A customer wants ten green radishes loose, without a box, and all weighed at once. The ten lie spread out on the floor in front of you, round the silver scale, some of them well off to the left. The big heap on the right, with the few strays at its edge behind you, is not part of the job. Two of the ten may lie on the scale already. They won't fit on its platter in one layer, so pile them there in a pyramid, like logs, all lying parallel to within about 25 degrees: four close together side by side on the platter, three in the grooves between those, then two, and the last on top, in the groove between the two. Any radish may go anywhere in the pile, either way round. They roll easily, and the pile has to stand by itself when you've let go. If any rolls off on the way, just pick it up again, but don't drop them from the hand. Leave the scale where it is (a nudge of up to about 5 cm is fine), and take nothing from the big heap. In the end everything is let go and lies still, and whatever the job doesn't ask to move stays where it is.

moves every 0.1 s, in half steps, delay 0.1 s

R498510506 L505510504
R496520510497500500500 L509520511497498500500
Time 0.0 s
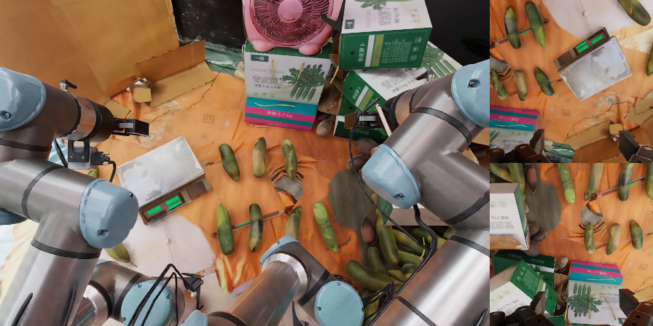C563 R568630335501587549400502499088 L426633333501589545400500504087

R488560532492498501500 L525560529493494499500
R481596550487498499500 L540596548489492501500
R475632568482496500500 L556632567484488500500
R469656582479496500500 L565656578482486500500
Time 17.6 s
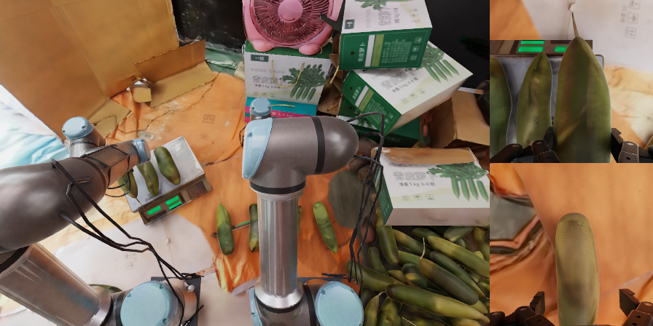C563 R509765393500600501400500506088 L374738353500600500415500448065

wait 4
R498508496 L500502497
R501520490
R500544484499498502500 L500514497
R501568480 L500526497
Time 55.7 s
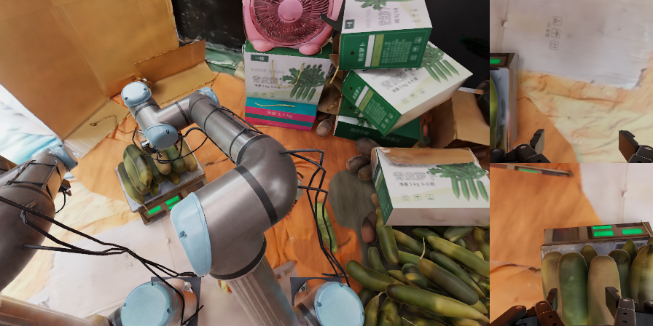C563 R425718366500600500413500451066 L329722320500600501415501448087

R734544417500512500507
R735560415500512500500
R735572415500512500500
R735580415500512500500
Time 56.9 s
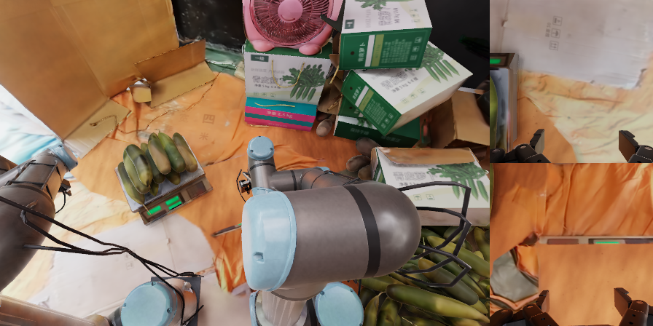C563 R510744337500600500406500465079 L329722320500600501415501448087

R734584414500512500500
R732586413500512500500
R732586413500512500500
R731586411500512500500
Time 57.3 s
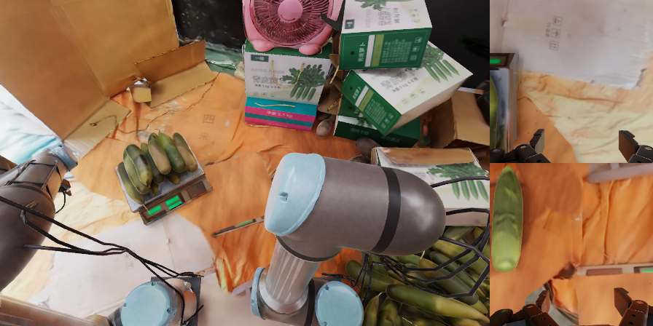C563 R539754327500600500405500470079 L329722320500600501415501448087

R717580418500512500500
R703574422500512500500
R652556441500508500500
R606540457500506500500
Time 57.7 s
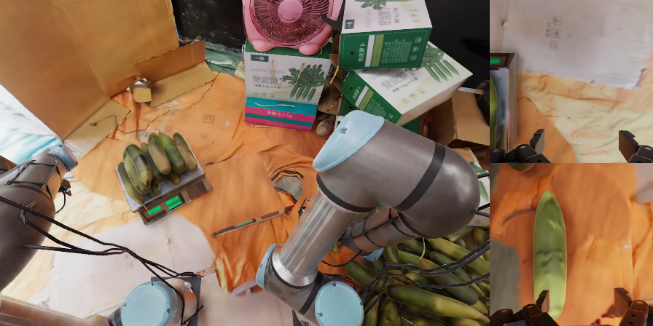C563 R565764318500600500403500475079 L329722320500600501415501448087

R563524473
R534512485
R517506493
R507502495
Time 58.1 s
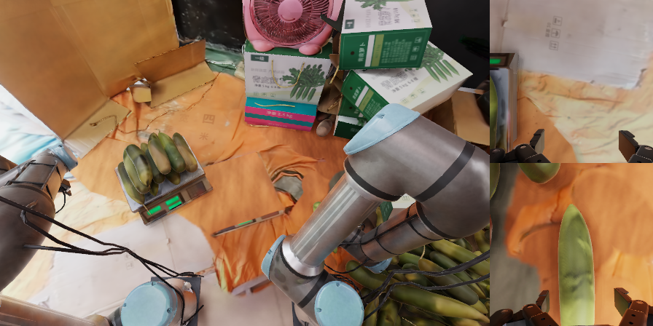C563 R575768314500600500403500477079 L329722320500600501415501448087

hold
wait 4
R501508496
R502516494
R504536490
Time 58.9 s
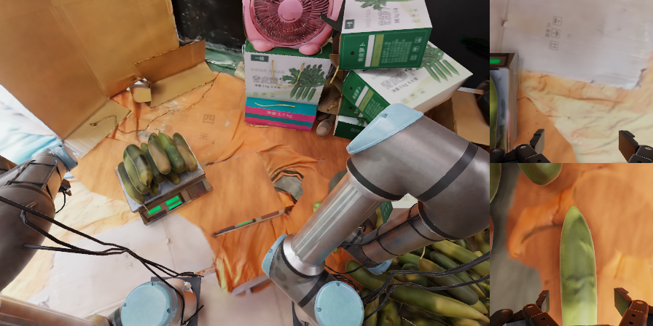C563 R576768313500600500403500477079 L329722320500600501415501448087

R505554485500502500500
R503562487
R502566491
R501560496
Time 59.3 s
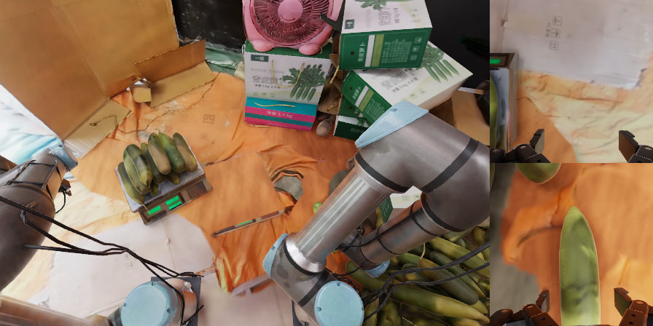C563 R576773312500600500403500477079 L329722320500600501415501448087

R501556498
R500540500
R500528500
R502508501500500500460
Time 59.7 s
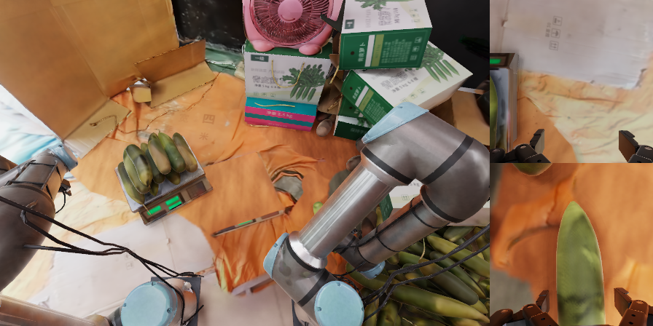C563 R576780311500600500402500478079 L329722320500600501415501448087

R502494501500500500460
R502482501500500500460
R502474501
R500464500500500500460
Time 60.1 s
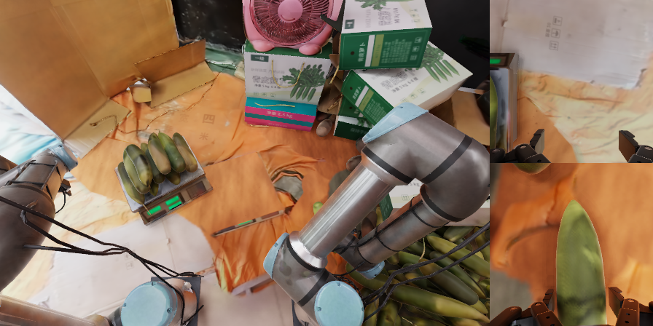C563 R576780311500600500402500478062 L329722320500600501415501448087

R500456500500500500460
R488420505500500500460
R474386509500498500460
R422352525
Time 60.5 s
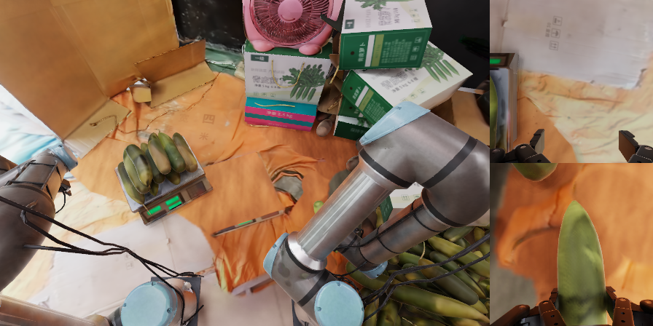C563 R576775311500600500402500478056 L329722320500600501415501448087

R375328540500494500490
R328314552500492500490
R294306560500490500490
R276300565501488498490
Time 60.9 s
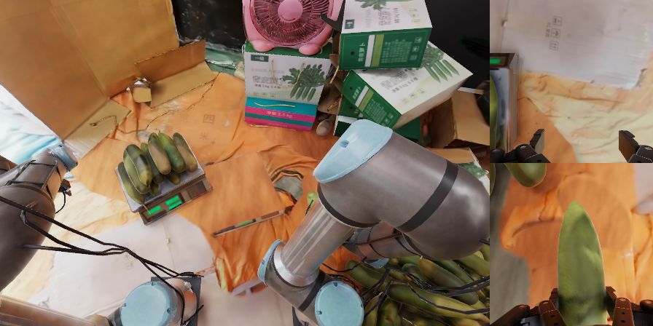C563 R564756316499600500403499476056 L329722320500600501415501448087

R265296566501488498490
R259294567501488498490
R257292567501488498490
R257304567500488500490
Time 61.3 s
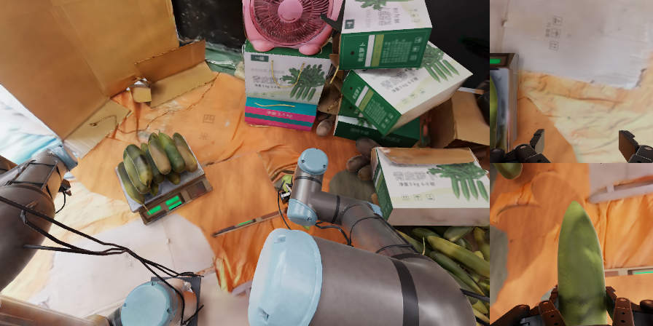C563 R537732325500600500404500471056 L329722320500600501415501448087

R257314567500488500490
R257356567500488500490
R255396568500488500490
R255438568500488500490
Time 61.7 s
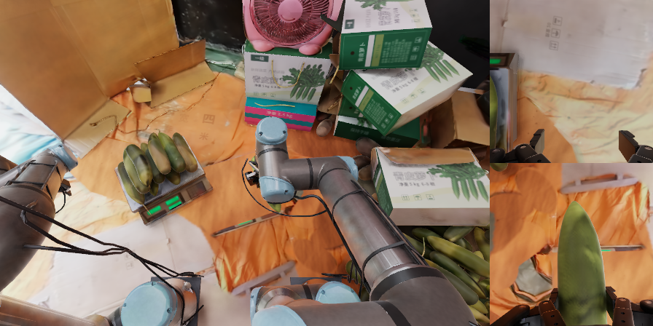C563 R509711334500600500406500466056 L329722320500600501415501448087

R254466570500488500490
R254482570500488500490
R254492570500488500490
R256496571500488500490
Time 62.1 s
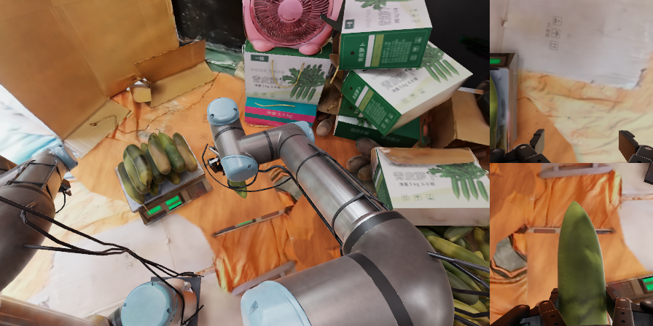C563 R480705342500600500408500462056 L329722320500600501415501448087

R256498571500488500490
R256500571500488500490
R256500571502488501490
R257500570502488501490
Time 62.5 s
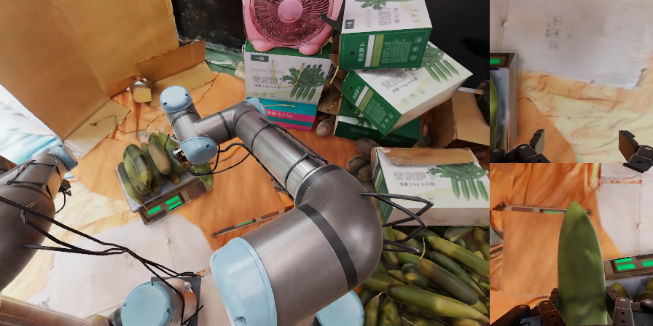C563 R451705352500600500410500457056 L329722320500600501415501448087

R257500570502488501490
R260500569500488500490
R262500566500488500490
R298500555500490500490
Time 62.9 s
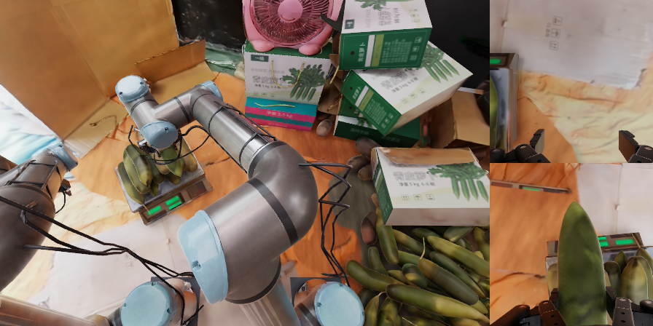C563 R422705361500600500412500452056 L329722320500600501415501448087

R336500543500492500490
R390500526
R433500516
R462500507
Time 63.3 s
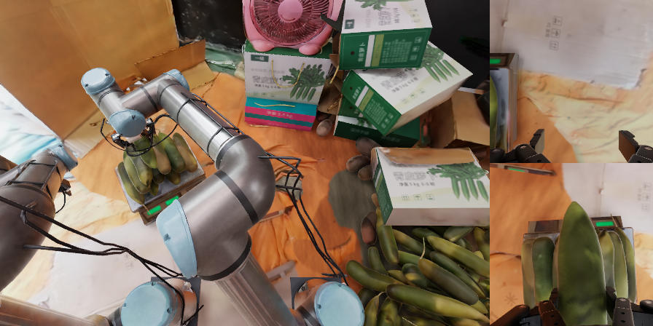C563 R402705367500600500414500449056 L329722320500600501415501448087

R482498503
R489498501
R493498499
R496498499
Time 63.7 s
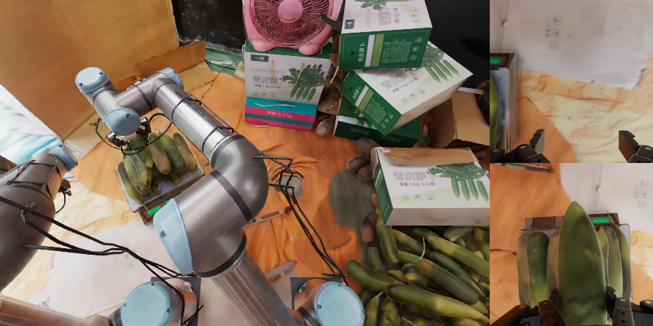C563 R399705367500600500414500449056 L329722320500600501415501448087

hold
hold
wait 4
R503512500
R503524500
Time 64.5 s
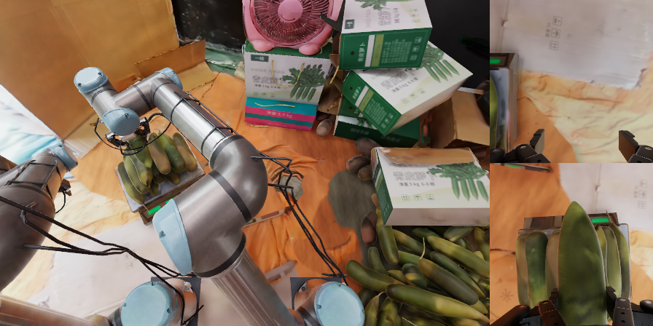C563 R398705367500600500414500449056 L329722320500600501415501448087

R502558501
R502588501
R502598501
R502598501
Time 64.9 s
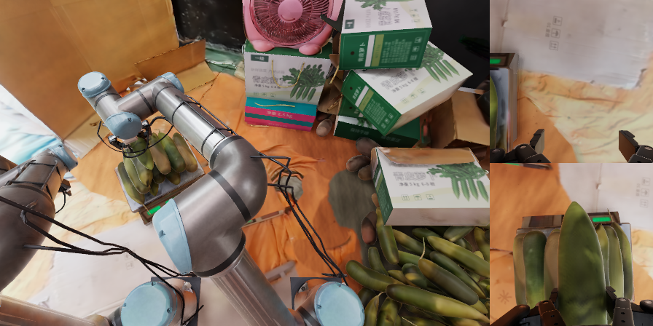C563 R398711367500600500414500449056 L329722320500600501415501448087

R502580501
R502562501
R502546501
R502534501
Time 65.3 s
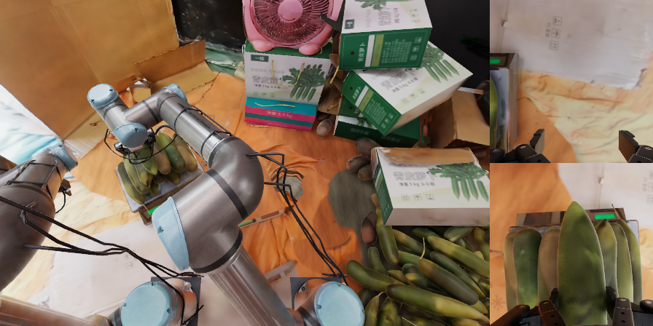C563 R398721367500600500414500449056 L329722320500600501415501448087

R502522501500498500514
R502514501500498500506
R502508501500498500506
R502506501500500500506
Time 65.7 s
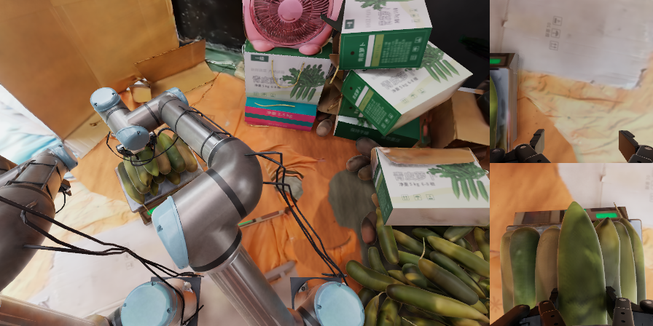C563 R398723367500600500414500449056 L329722320500600501415501448087

R502494501500500500506
R502482501
R500438500
R500396500
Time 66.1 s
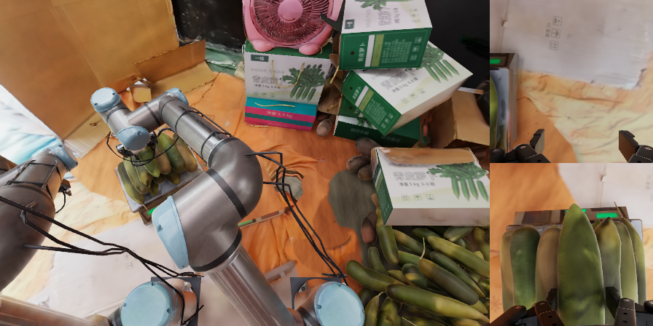C563 R398723367500600500414500448061 L329722320500600501415501448087

R511366509
R524354515
R570384542
R611414567
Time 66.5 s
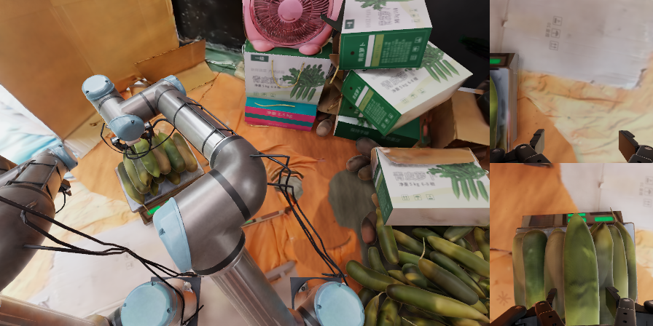C563 R400710368500600500414500448061 L329722320500600501415501448087

R650446590500500500527
R676470605500500500527
R660484594500500500527
R635490580500500500527
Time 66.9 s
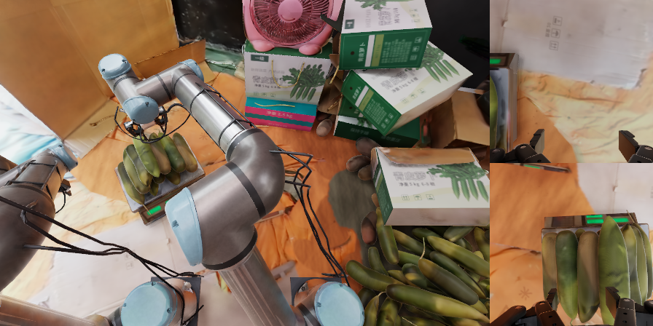C563 R415702378500600500414500448067 L329722320500600501415501448087

R592494553500500500515
R556496533
R531496516
R515496507
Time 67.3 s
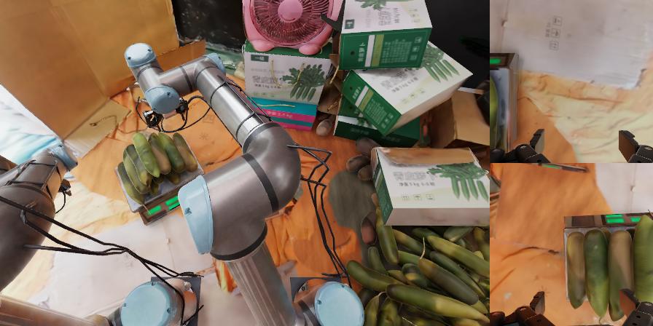C563 R428702385500600500414500448088 L329722320500600501415501448087

R507496504
R503496503
hold
hold
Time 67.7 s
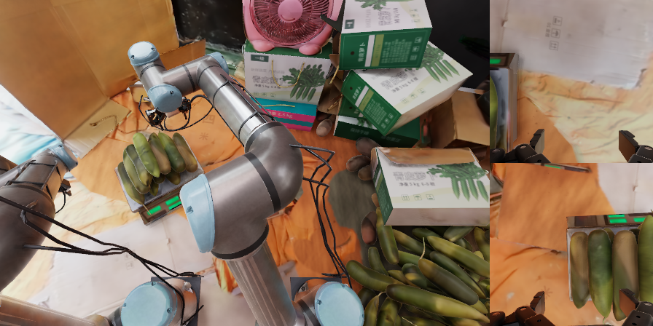C563 R430702386500600500414500448088 L329722320500600501415501448087

hold
hold
hold
hold
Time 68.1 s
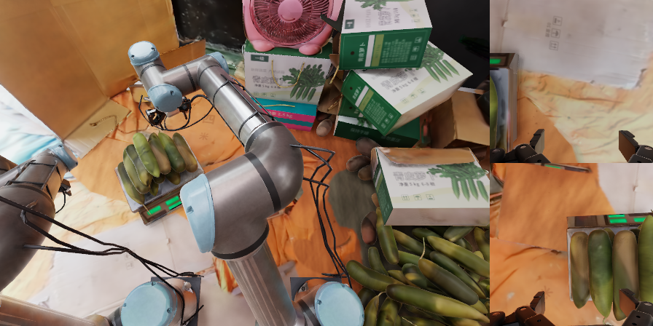C563 R430702386500600500414500448088 L329722320500600501415501448087

hold
hold
hold
hold
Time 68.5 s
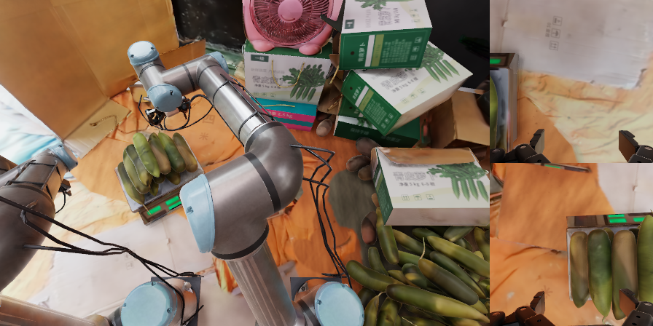C563 R429701386500600500414500448088 L329722320500600501415501448087

hold
hold
hold
hold
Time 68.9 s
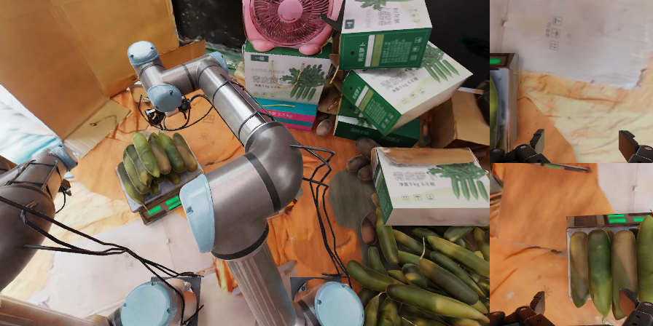C563 R429701386500600500414500448088 L329722320500600501415501448087

done
